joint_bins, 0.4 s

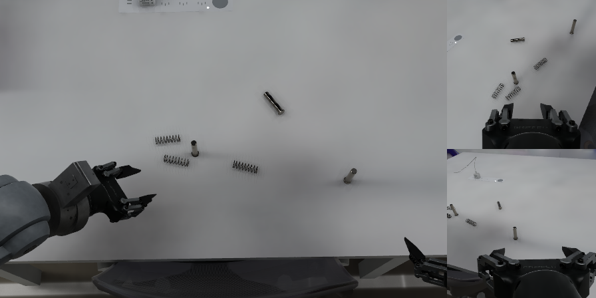R joints -130 63 70 135 30 -28 -25, 293 -342 169, 76 21 -61, 27 -96 1, 102. L joints 45 -16 20 -126 -51 41 5, 392 137 135, 41 -47 -78, -83 -54 -12, 50. Camera 100 6 1011, 37 -1 -93, -2 -100 0

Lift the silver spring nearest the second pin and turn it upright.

123 123 128 128 135 132 135 255 22 96 233 153 114 128 134 99
